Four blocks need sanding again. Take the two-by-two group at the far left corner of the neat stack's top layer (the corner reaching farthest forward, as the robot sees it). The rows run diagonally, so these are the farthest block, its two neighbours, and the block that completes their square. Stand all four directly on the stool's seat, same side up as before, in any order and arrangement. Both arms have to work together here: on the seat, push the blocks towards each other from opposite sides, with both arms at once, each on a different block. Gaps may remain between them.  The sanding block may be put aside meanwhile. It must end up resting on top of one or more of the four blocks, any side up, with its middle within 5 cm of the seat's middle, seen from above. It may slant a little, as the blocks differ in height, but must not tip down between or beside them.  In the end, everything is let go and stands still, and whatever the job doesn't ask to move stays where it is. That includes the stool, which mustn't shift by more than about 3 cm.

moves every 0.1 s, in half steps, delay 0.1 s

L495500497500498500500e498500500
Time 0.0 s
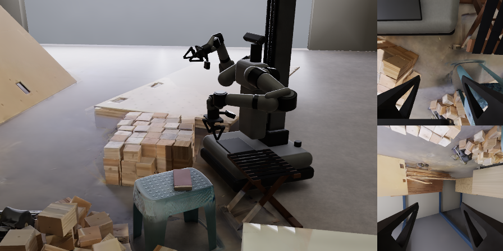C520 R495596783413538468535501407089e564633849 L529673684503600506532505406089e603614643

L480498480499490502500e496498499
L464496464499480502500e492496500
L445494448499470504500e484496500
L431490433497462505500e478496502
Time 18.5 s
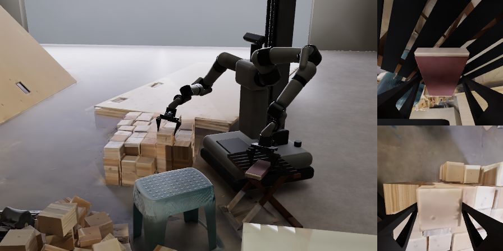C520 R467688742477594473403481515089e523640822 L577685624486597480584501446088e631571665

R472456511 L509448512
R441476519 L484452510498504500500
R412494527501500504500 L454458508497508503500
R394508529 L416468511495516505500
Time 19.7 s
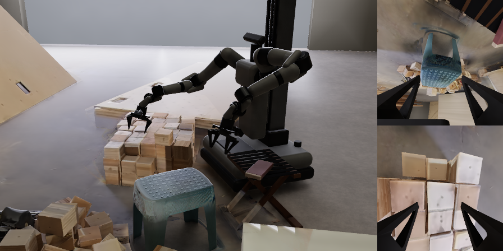C520 R424694753477594473403480512089e513633809 L524667632466591477560502420088e615578654

R481526499 L386486579492530510500
R488508501 L396490595492530510500
R492498500 L400488608493532514500
R492494502 L411492622495532514500
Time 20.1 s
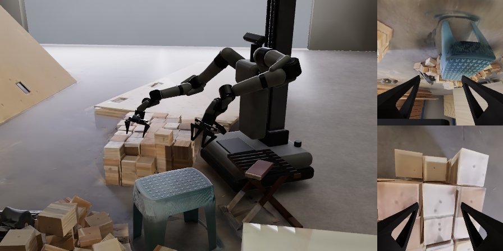C520 R423698752478594472403480512089e512635805 L503665648455587480542501409088e603583650

R492494502 L418494622495530512500
R494494501 L425496626493530512500
R492494502 L428498630491530513500
R494496501 L438504636490532509500
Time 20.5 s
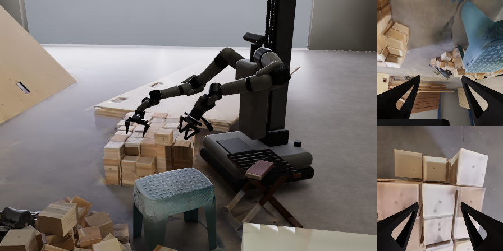C520 R422698752477593473403480512089e512635805 L488664671444582485523498403088e590590649

R498496500 L444510638489532507500
L454514642489532505500
L460518642486532503500
L468524642484532502500
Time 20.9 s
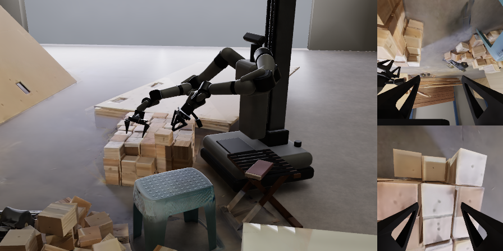C520 R422698753477593473403479512089e512635805 L477665698437577491503491400088e575597653

L469524638484532502500
L474524633486528502500
L475524628486526502500
L483528612490518501500
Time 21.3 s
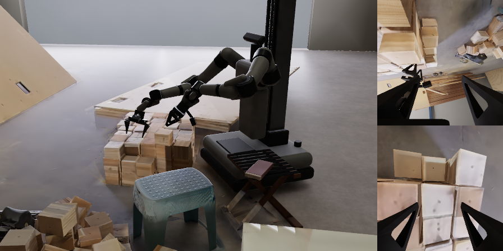C520 R422698752477593473403479512089e512635805 L471670723434575495485481403088e559605661

L490532598494512500500
L498536581498506499500
L499536577
L501526560
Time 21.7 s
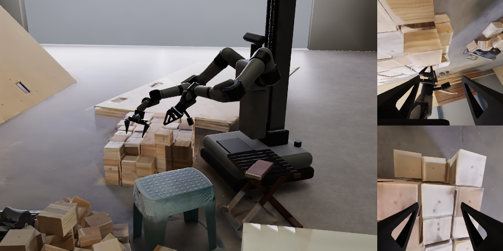C520 R422698752477593472403479512089e512635805 L469677739434575497480478405088e549612670

L499518544
L498508517
L501504504
hold
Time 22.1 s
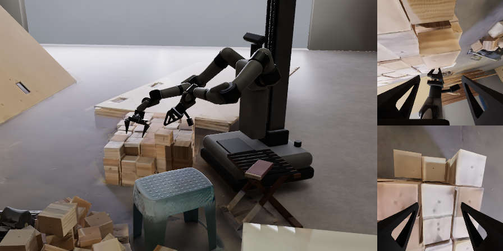C520 R422698752477593472403479512089e512635805 L469679745434575497479479405088e546615674

hold
R498510500 L493510498
R498518500 L487520497500502500500
R499526502 L489528497
R500530500 L496530501
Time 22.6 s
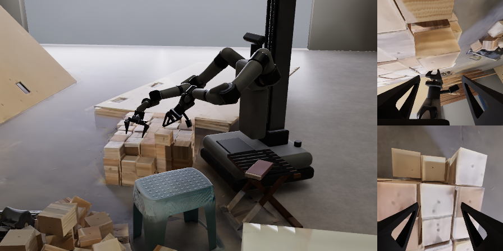C520 R422700753476593473403479512089e512636805 L467682744434575497479478405088e546616675

R502528500 L501532504
R502522500 L501532504
R500516500500500498500 L502528500
R500514500499500496500 L501520496
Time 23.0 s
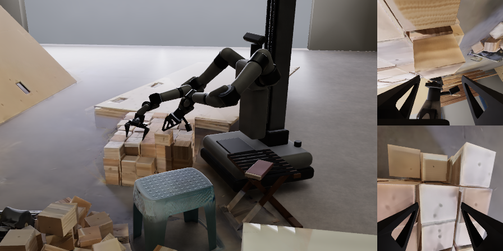C520 R422704752477593473403479512089e512637803 L467688744434575497479478405088e546619676

R502514500498500490500 L498510490
R501510498497498486500 L496506484504500499500
R503510497498498486500 L498504484508500498500
R503508497499500488500 L497504480510500498500
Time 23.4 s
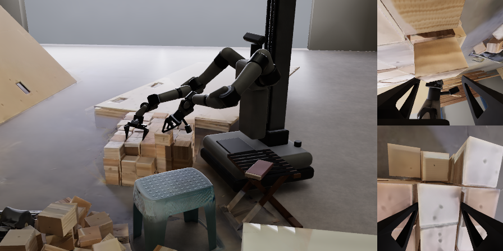C520 R422706753483594471402486512089e511636800 L467689743435576500477481405088e547620675

R499506496500500492500 L498504484512500497500
R495506497 L498502486514498497500
R495508497499498494500 L497502486514498497500
R496508499498498490500 L497504488512498497500
